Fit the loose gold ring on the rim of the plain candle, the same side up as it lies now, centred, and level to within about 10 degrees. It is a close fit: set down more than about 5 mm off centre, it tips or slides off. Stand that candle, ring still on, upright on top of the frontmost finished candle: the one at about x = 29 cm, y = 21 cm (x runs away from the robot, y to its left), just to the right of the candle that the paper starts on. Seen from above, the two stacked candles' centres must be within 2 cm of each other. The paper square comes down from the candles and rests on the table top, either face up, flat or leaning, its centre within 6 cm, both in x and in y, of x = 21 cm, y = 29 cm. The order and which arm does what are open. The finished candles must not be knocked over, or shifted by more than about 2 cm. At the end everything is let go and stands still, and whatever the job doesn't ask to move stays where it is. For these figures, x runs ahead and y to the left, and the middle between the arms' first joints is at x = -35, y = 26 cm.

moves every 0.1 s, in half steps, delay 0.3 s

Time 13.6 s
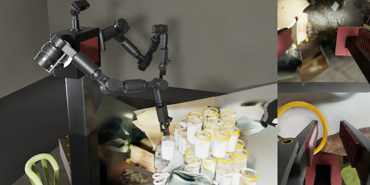C520 R544734690520598493464501407032e458635655 L547676821497600499468498405087e521648860

R499500503500500500481
R500500500500500500492e504494494
R501498502500500500492
R500500500500500500492
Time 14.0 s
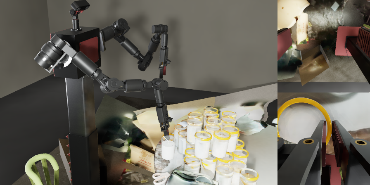C520 R545734690520598493464500407009e458635656 L547676821497600499468498405087e521648860

hold
hold
hold
hold
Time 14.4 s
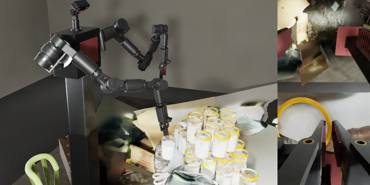C520 R544735691519598493465501406009e458635655 L547676821497600499468498405087e521648860

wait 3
R496476500
R492450501
R494424496
R491406488
R493398477
R493398471
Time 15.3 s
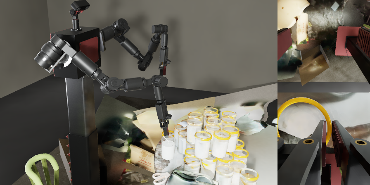C520 R543728691520598493464501407009e459635652 L547676821497600499468498405087e521648860

R495406455
R496414444
R497448452
R499478464
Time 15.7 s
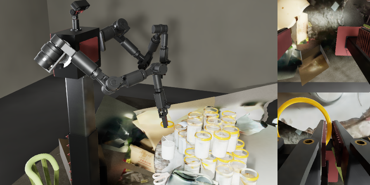C520 R541708686519598493465500406009e460633645 L547676821497600499468498405087e521648860

R499490470
R498492473
R498492473
R497490471
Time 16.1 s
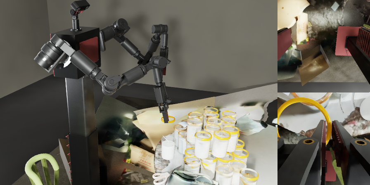C520 R541698677520598493464501407009e461631637 L547676821497600499468498405087e521648860

R497490471
R499494481e495506493
R499498481e493508494
R497500475
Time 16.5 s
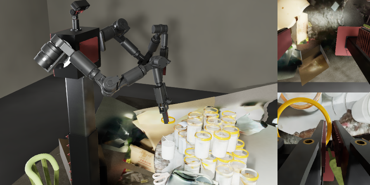C520 R540696671520598493464500407009e460631633 L547676821497600499468498405087e521648860

R499500468
R499500468
R497498471
R497498471
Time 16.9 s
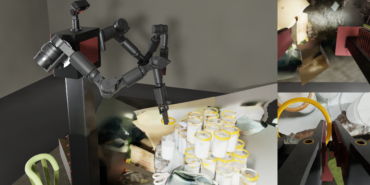C520 R540696667520598493464501407009e459632630 L547676821497600499468498405087e521648860

R497500471
R498500479
R499498481
R499498475
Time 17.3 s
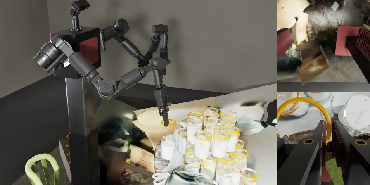C520 R539696660520598493464500407009e458632626 L547676821497600499468498405087e521648860

R499500470
R497500471
R497500471
R499500468
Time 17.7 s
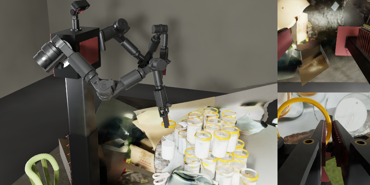C520 R539696656520598493464500407009e457633622 L547676821497600499468498405087e521648860

R499500468
R498498479
R498498479
R499500475
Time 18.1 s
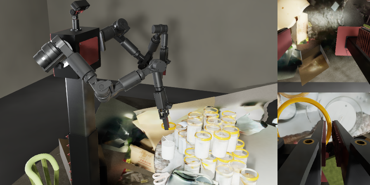C520 R539696649520598493464500407009e455633618 L547676821497600499468498405087e521648860

R497500471
R497500471
R499498468
R497498471
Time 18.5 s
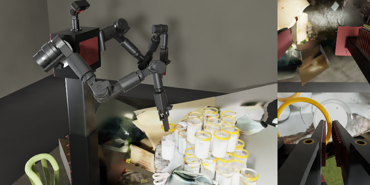C520 R538696645520598493464500407009e454632615 L547676821497600499468498405087e521648860

R498500473
R499500481
R500504483
R500508483
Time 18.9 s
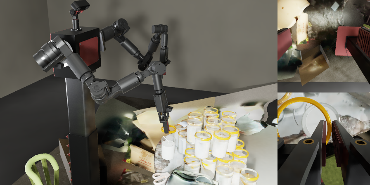C520 R538695639519598493464500407009e452632612 L547676821497600499468498405087e521648860

R498508484
R499508485
R499508487
R499508487
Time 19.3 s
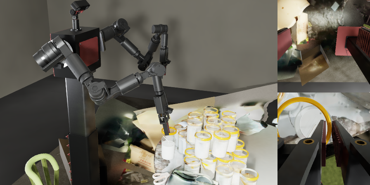C520 R537696635520598493464500407009e451632610 L547676821497600499468498405087e521648860

R498506490
R498504490
R501504491
R500504494
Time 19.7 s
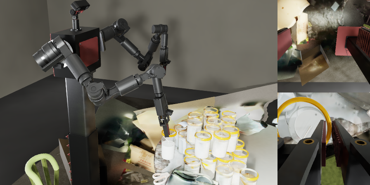C520 R537698633520598493464500407009e450633608 L547676821497600499468498405087e521648860

R499506498
R500506500
R500506500
R500506500
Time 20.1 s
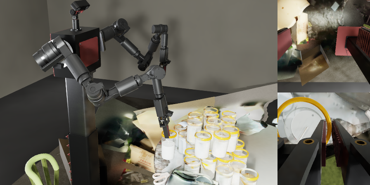C520 R537699631520598493464500407009e449633607 L547676821497600499468498405087e521648860

R500506500
R499506498
R499506498
R500504500
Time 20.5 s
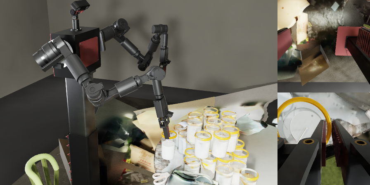C520 R537700631520598493464500407009e449633607 L547676821497600499468498405087e521648860

R500504500
R500506500
R500506500
R500504500
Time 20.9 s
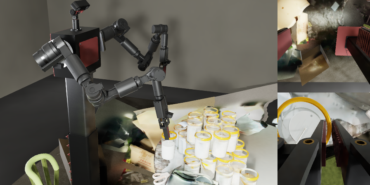C520 R537700631520598493464501407009e449634607 L547676821497600499468498405087e521648860

R500504500
R500504500
R500504500
Re498508507
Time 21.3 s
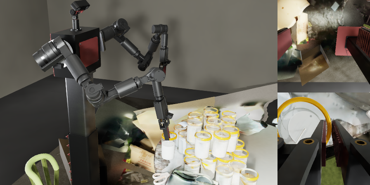C520 R537701630520598493464501407009e448634607 L547676821497600499468498405087e521648860

hold
hold
hold
hold
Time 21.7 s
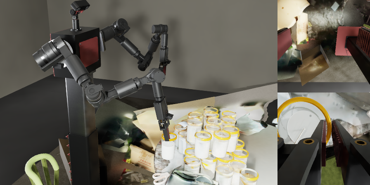C520 R537702630520598493464501407009e448635608 L547676821497600499468498405087e521648860

R501502502
R500504504
R498504505
R500504504
R500504504
R500504504
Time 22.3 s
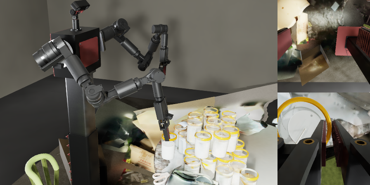C520 R537703631520598493464501407009e448635608 L547676821497600499468498405087e521648860

R500504504
R498504505
R500502504
R500502504
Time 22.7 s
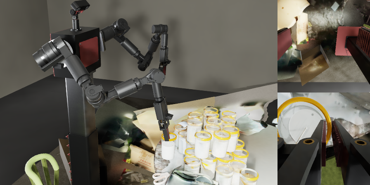C520 R537703632520598493464501407009e448636609 L547676821497600499468498405087e521648860

R500504504
R499504503
R499502503
R500504504
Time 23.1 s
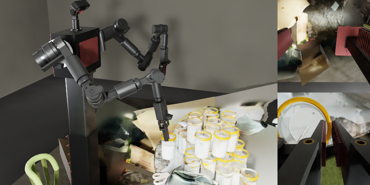C520 R537704633520598493464501407009e448636609 L547676821497600499468498405087e521648860

R500504504
hold
hold
hold
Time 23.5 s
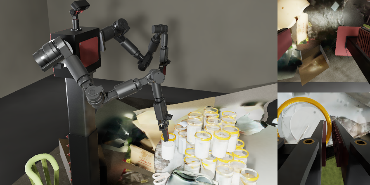C520 R537704633520598493464501407009e448636609 L547676821497600499468498405087e521648860

hold
R500502500
R502502499
R502504499
R502506499
R502506499
R500504500
R500504500
R499506498
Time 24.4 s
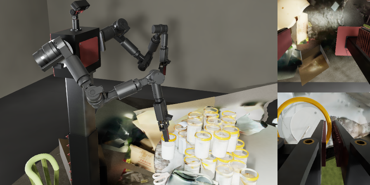C520 R537705634520598493464501407009e448637610 L547676821497600499468498405087e521648860

R499506498
R500506500
R500506500
R500500500
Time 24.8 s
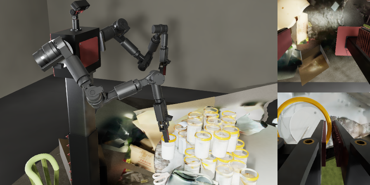C520 R537706633520598493464501407009e448637610 L547676821497600499468498405087e521648860

R500500500
hold
R500500500
R497498499
hold
R497498499
hold
R496498500
hold
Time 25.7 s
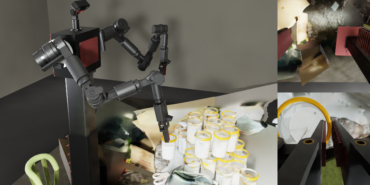C520 R538706634521598493464501407009e447637610 L547676821497600499468498405087e521648860

R497502499
R500504500
R500504500
R500504500
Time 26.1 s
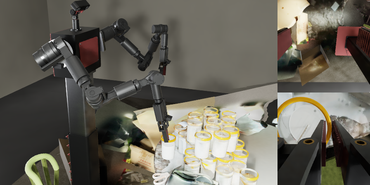C520 R537706634520598493465501407009e447637610 L547676821497600499468498405087e521648860

R500500500
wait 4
R501498497
R501496497
R499498498
R501500497
R501502497
hold
R500504500
R500504500
R500504500
hold
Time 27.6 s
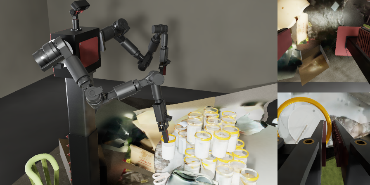C520 R537706633520598493464501407009e447638610 L547676821497600499468498405087e521648860

R500504500
R500504500
R500504500
R500504500
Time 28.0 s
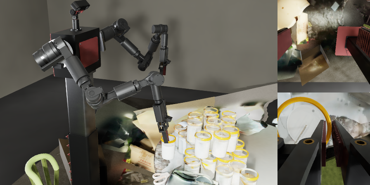C520 R537707633520598493464501407009e447638610 L547676821497600499468498405087e521648860

R500506500
R500504500
R500500500
hold
